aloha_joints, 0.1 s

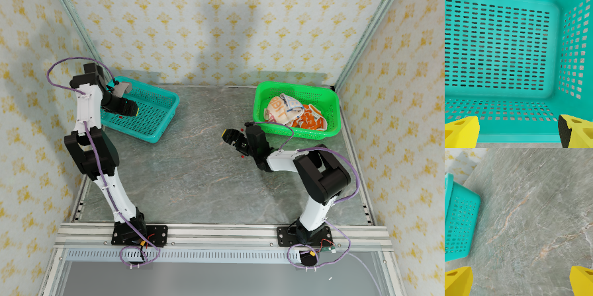R joints 32 102 45 27 -7 57, 379 -37 81, 66 57 -49, -1 -65 -76, 75. L joints 20 118 117 -73 18 29, 447 384 176, 32 -22 -92, -28 -95 13, 61. Camera -168 2 956, 50 0 -87, 0 -100 0
[0.344, 2.067, 2.038, -1.282, 0.307, 0.506, 0.66, 0.556, 1.772, 0.779, 0.474, -0.118, 0.987, 0.80]

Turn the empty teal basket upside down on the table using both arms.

[0.342, 2.125, 2.119, -1.417, 0.327, 0.555, 0.65, 0.586, 1.866, 0.890, 0.555, -0.200, 1.082, 0.75]
